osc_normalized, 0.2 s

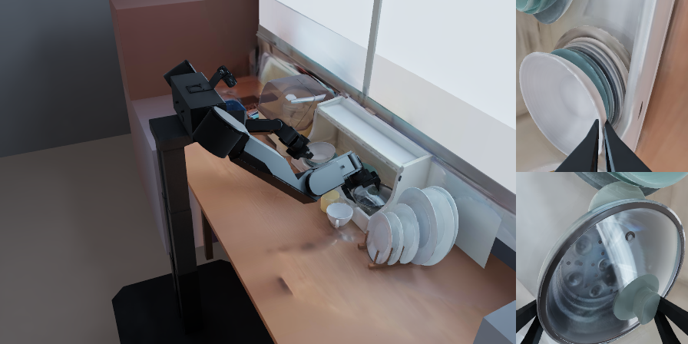R 725 -137 82, 44 -13 -89, 87 -16 46, 98. L 630 186 92, 62 4 -79, -78 -13 -62, 5. Base. Camera -252 -1416 1253, 31 77 -56, 93 -37 0

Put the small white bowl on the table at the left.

[0.002, -0.004, 0.003, 0.009, -0.002, 0.091, -0.69, 0.000, 0.001, 0.025, -0.004, -0.004, 0.000, 1.00, 0.001, 0.000, -0.001]
